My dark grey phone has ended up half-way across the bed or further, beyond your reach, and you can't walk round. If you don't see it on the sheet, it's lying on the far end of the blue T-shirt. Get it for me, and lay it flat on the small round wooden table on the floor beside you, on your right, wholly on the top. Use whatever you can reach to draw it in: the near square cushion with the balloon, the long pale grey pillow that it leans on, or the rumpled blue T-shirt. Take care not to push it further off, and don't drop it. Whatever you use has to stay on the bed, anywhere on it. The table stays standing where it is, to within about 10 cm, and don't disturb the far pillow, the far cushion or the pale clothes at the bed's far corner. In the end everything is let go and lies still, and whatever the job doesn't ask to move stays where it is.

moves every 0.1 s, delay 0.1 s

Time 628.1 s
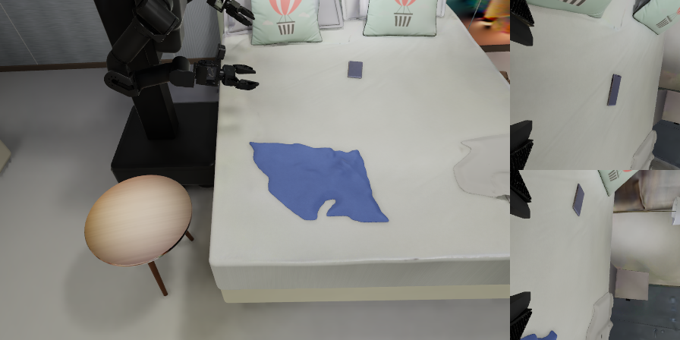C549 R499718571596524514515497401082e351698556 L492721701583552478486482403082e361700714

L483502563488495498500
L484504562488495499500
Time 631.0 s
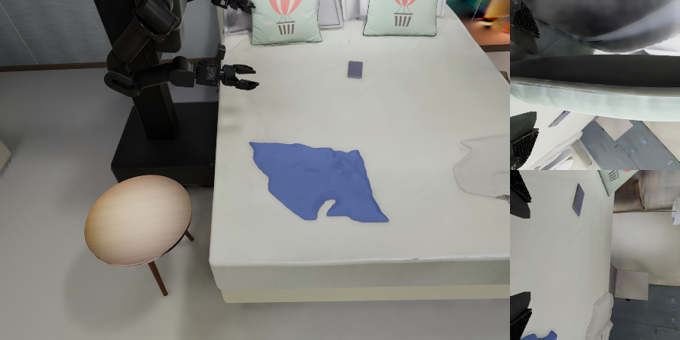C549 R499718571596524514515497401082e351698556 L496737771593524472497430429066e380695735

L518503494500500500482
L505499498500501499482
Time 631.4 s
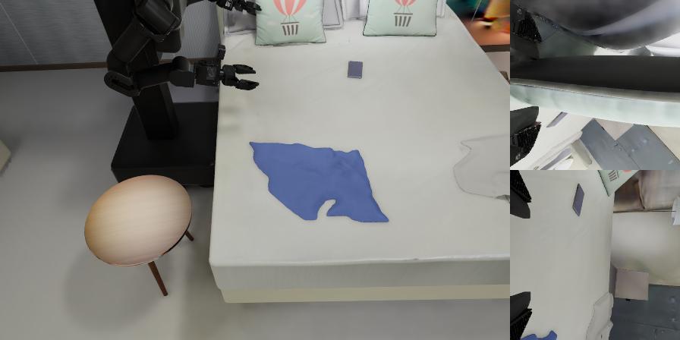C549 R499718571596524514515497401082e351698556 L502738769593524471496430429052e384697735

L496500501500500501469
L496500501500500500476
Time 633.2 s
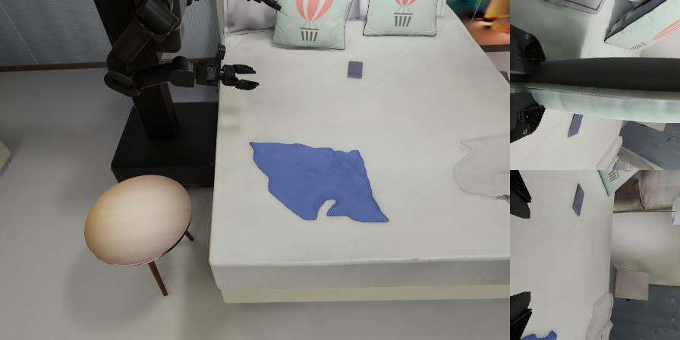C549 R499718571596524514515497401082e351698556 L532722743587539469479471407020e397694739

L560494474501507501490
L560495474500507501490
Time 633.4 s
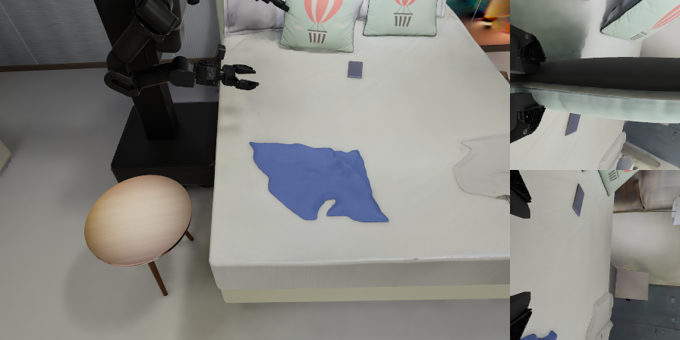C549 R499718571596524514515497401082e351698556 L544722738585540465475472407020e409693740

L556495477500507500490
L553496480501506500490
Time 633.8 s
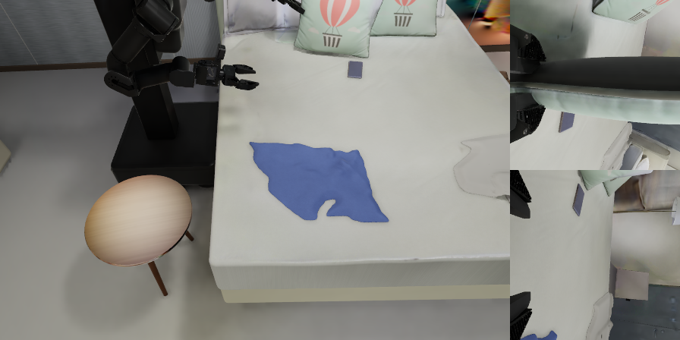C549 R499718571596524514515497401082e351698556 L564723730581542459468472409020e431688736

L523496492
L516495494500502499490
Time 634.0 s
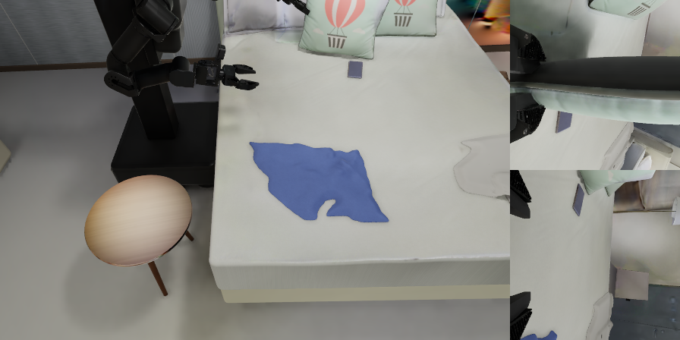C549 R499718571596524514515497401082e351698556 L570723728580543458467472410020e438686734

L508496497
L504496498
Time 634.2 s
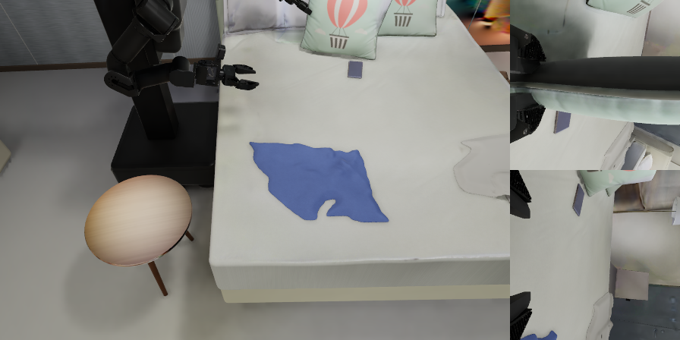C549 R499718571596524514515497401082e351698556 L572723728579543457466472410020e441685733

L502496498
L502496498
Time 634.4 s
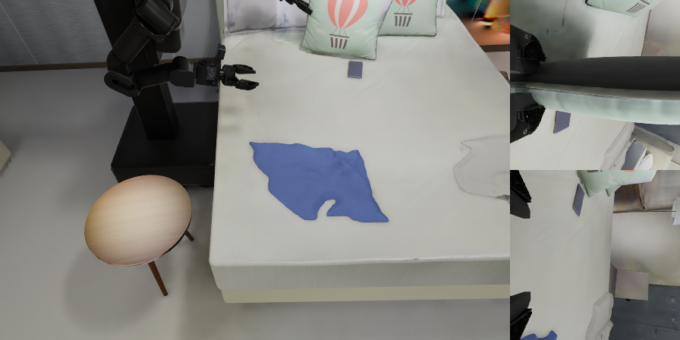C549 R499718571596524514515497401082e351698556 L572723728579543457466472410020e442685733

L502497498
L502497498
L501497499
L501497499
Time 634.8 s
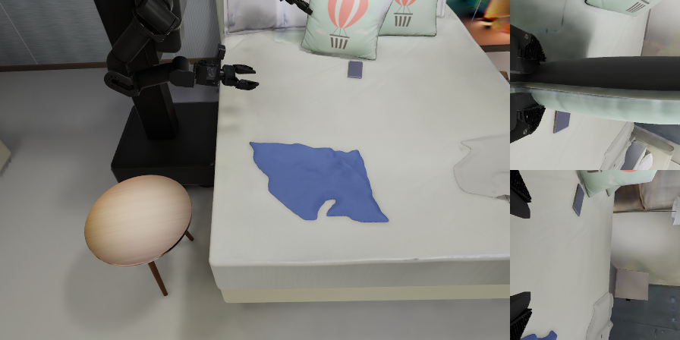C549 R499718571596524514515497401082e351698556 L572723727579543457466472410020e442685733

L501498499
L501498500
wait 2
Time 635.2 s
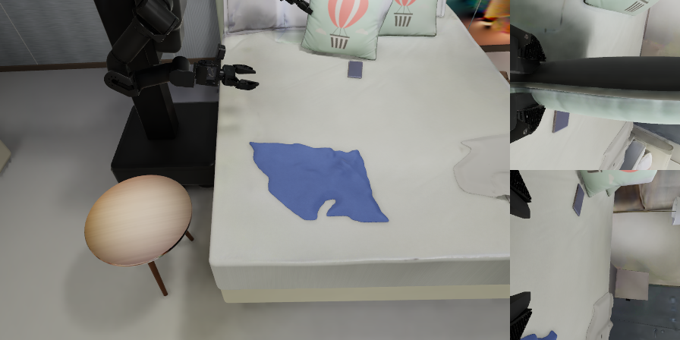C549 R499718571596524514515497401082e351698556 L573723727579542456465472410020e442685733

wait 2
L500500497
L499500494500501500490
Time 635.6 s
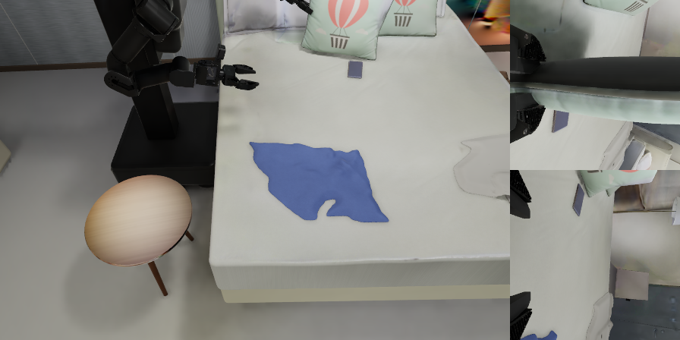C549 R499718571596524514515497401082e351698556 L573722727579542456465473410020e442685732

L499501486500504501490
L498502481500505501490
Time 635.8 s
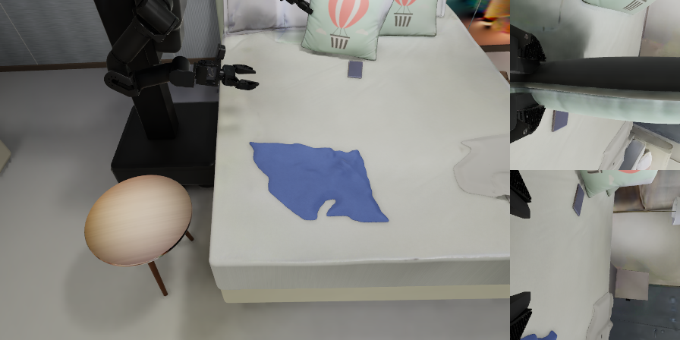C549 R499718571596524514515497401082e351698556 L573722726579542455464473411020e442685732

L498502477500506501490
L496502476500507502490
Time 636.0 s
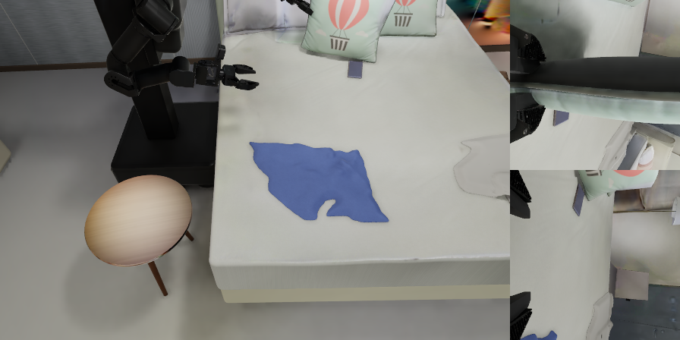C549 R499718571596524514515497401082e351698556 L573722722577542453461473412020e443685732

L494502473501508502490
L493503468501509502490
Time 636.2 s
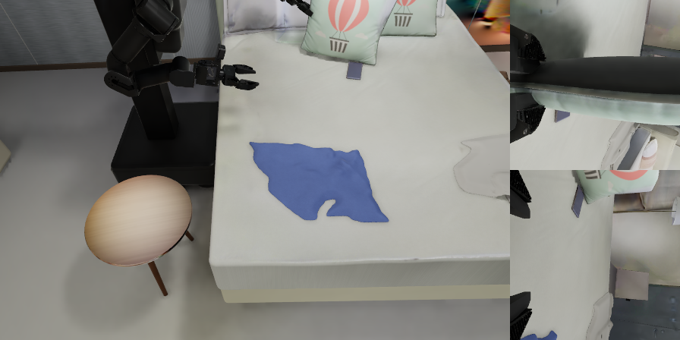C549 R499718571596524514515497401082e351698556 L572722718575543449457473414020e443685731

L490503463500511502490
L489503462500512502490
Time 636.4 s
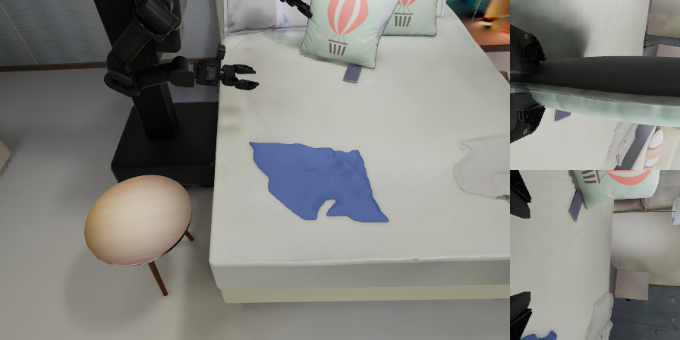C549 R499718571596524514515497401082e351698556 L571722712571544445452473417020e444685731

L487503462501512502490
L486503463501511502490
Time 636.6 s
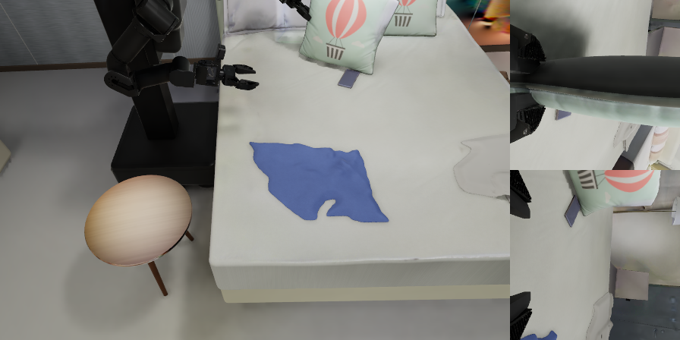C549 R499718571596524514515497401082e351698556 L569722704566544439446473421020e445685730

L485503464501512502490
L484503465501512502490
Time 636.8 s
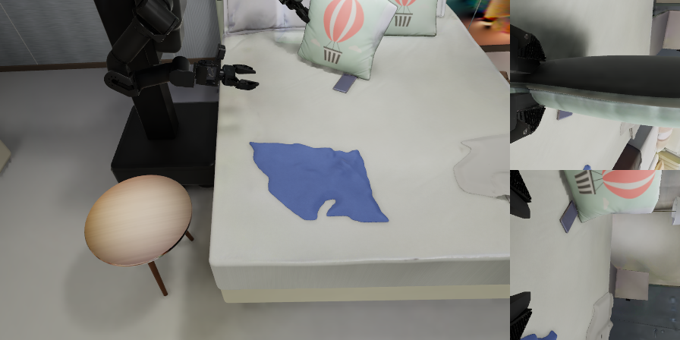C549 R499718571596524514515497401082e351698556 L566722698561545435440473425020e445685730

L483502467501511502490
L482502467501511502490
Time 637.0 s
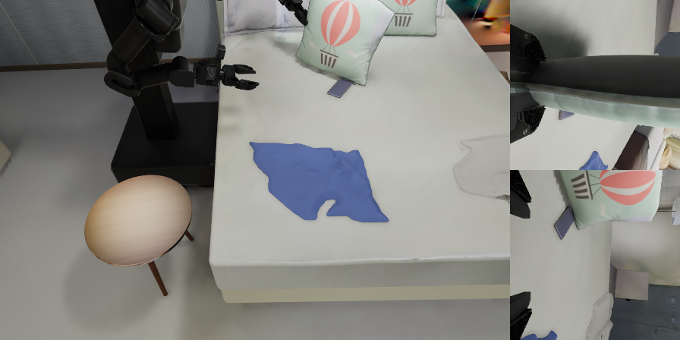C549 R499718571596524514515497401082e351698556 L563722691555546431434473430020e445685729

L481503468501512501490
L480503469501512501490
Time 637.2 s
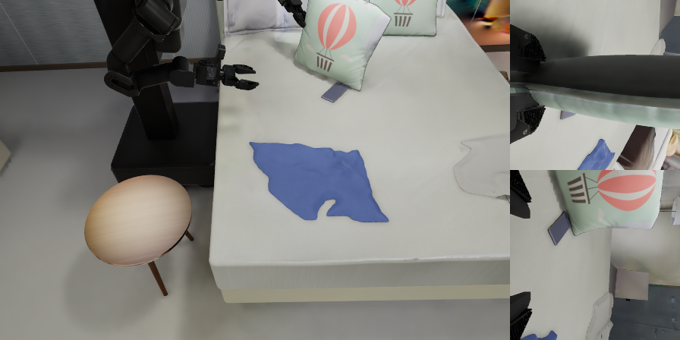C549 R499718571596524514515497401082e351698556 L560722685549547427429473435020e446685729

L480503472501511502490
L480502473501511502490
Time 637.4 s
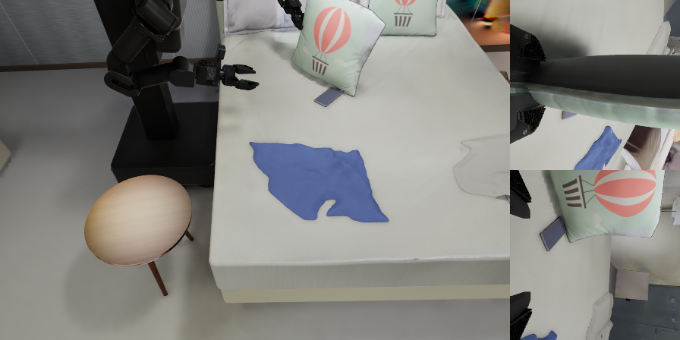C549 R499718571596524514515497401082e351698556 L556722679543548423424473441020e446685729

L482502478501510501490
L484502481501508501490
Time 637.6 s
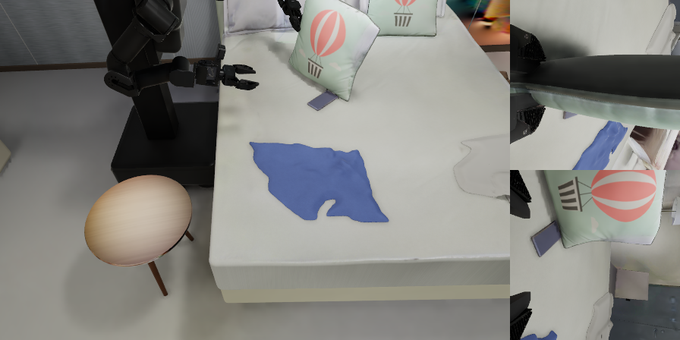C549 R499718571596524514515497401082e351698556 L553722674537549421420473446020e446685728

L490502488501505501490
L493502492501503501490
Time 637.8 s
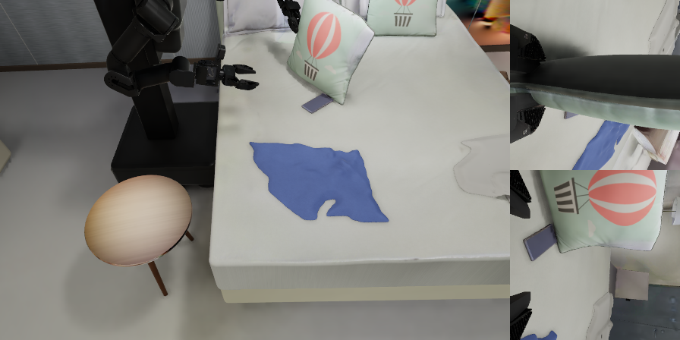C549 R499718571596524514515497401082e351698556 L550722671533549419418473450020e446685728

L496502497
L497503498
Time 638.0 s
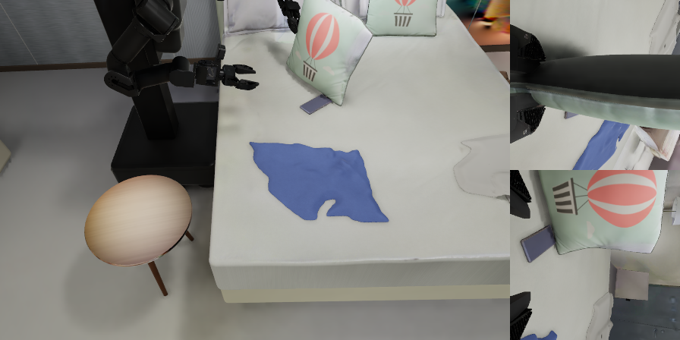C549 R499718571596524514515497401082e351698556 L550722670532549419417473451020e447685728

L497503499
L497503499
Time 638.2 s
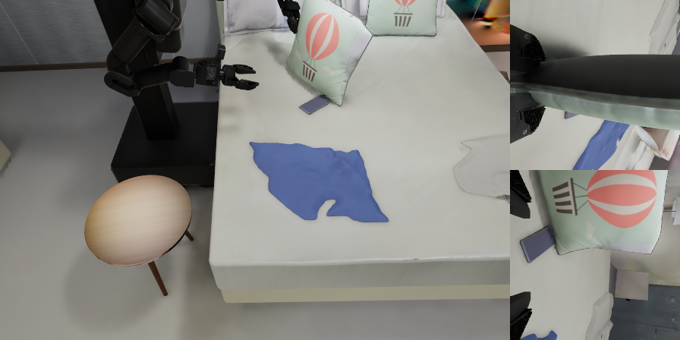C549 R499718571596524514515497401082e351698556 L549722670532549419417473451020e447685728

L498503500
L498503500
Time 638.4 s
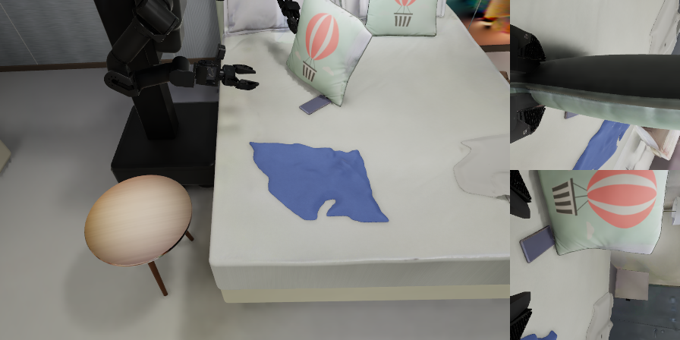C549 R499718571596524514515497401082e351698556 L549722670532549419417473451020e446685728

L498503500
L498503500
L499502500
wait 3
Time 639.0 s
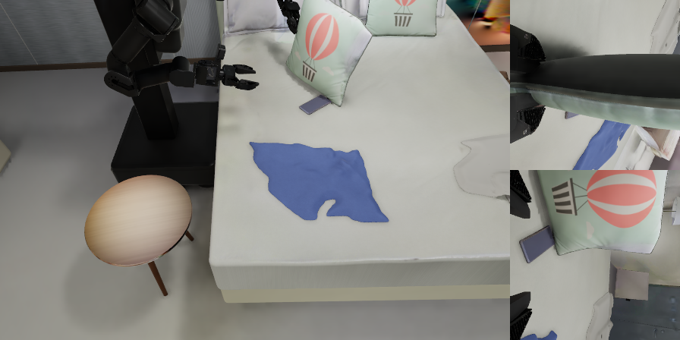C549 R499718571596524514515497401082e351698556 L549722670531550419417473451020e446685728

L498501502499497501490
L497502504498494503490
Re502495479 L495503510496488505490
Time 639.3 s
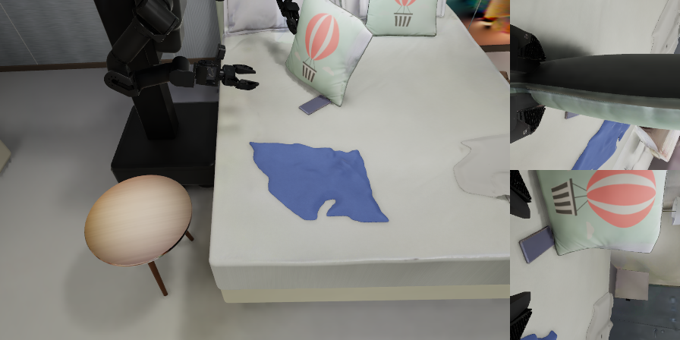C549 R499718571596524514515497401082e351698556 L548723670532549419419471450020e445686729

Re503493472 L494502516495482506490
L493504519493480507490
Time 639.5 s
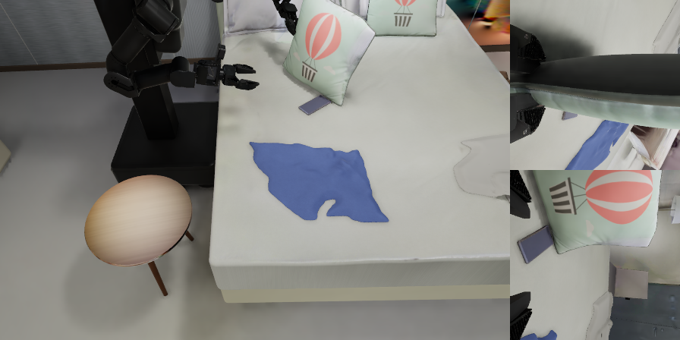C549 R499718570596524514515497401082e352697553 L547724671537549421425465443020e442688729

L493506520491480508490
R505505501500499501500e511499475 L493511517487482509490
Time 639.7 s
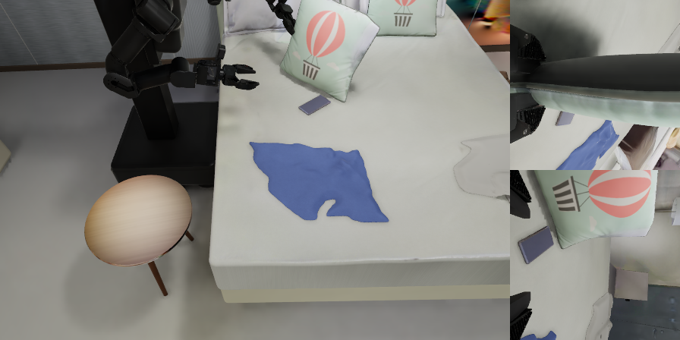C549 R499718571596524514516497401082e352696550 L545726674545547424436458436020e436692730

R511509503499498503500e519502468 L493514516485483510490
R525517506497495506500 L494517517484484511490
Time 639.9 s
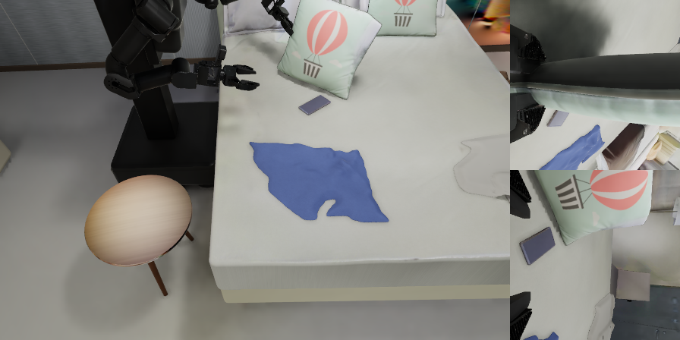C549 R500720571595526515516497401082e354697547 L543729677551544426447448433020e431697728

R535524509497492507500 L495518518484484511490
R543527509497491508500 L495517518483484510490
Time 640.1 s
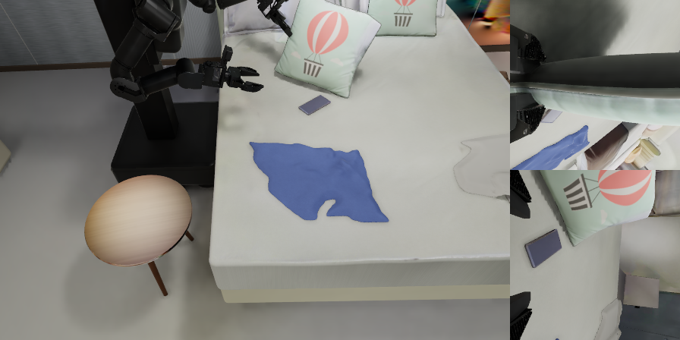C549 R505724573593531519521497402082e362700543 L541732679555540426459436435020e428701725

R545530508496491509500 L495516518483484509490
R547529508495491509500 L494515519482484508490
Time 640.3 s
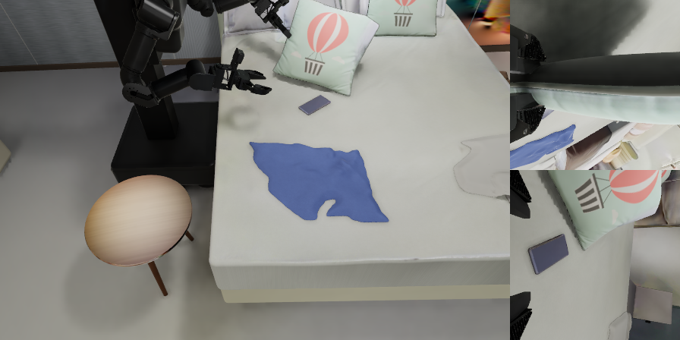C549 R513731575589537524528497404082e373705539 L539736681559535428470426440020e424704722

R547530508495491509500 L493516520482485508490
R547530508496491509500 L493517520481485508490
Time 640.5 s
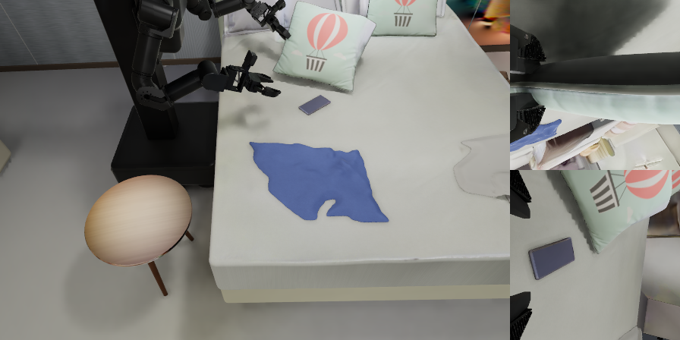C549 R522737578585544529535496406082e387709537 L538739684565529429480417448020e421707718

R546531506496492509500 L493517520481485508490
R546532505495492510500 L492517520481485508490
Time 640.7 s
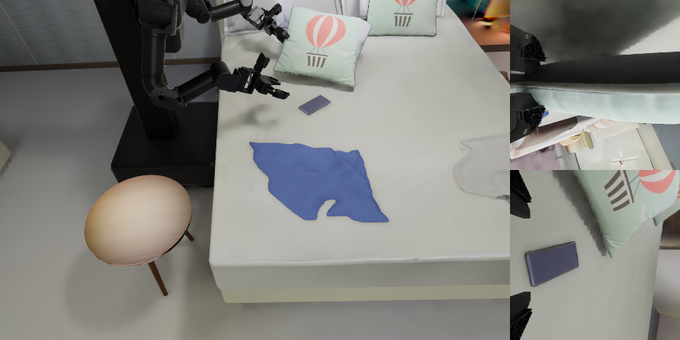C549 R531744581579550534541497409082e400710536 L536742687570523432490410458020e418710715

R546533504494492510500 L492518520481486507490
R546531501494492509500 L493520519481486506490
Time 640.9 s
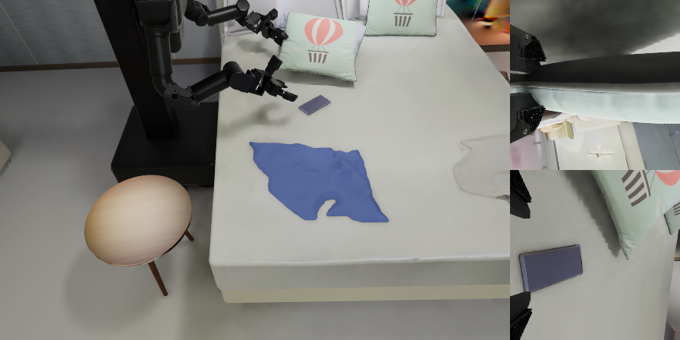C549 R539751584573557539548498412082e413709536 L534745689575517436498404471020e415712711

R543531499495493509500 L494521518481487506490
R537525497496495507500 L495518517484489505490e491503497
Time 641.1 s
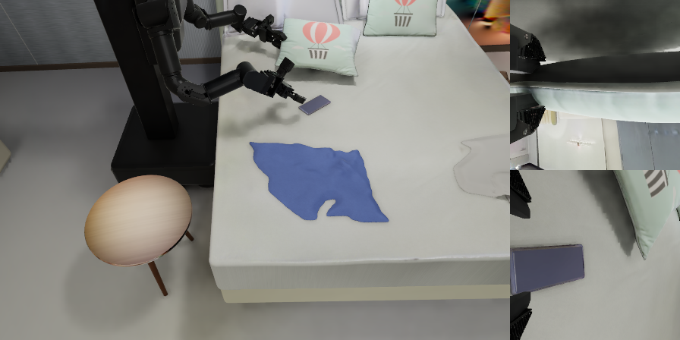C549 R547757586566563542554499416082e426706538 L533748691579511440503401485021e414714709

R531521495496496506500 L496515516487490504490e492501500
R521514492496498504500 L497512511493493503490
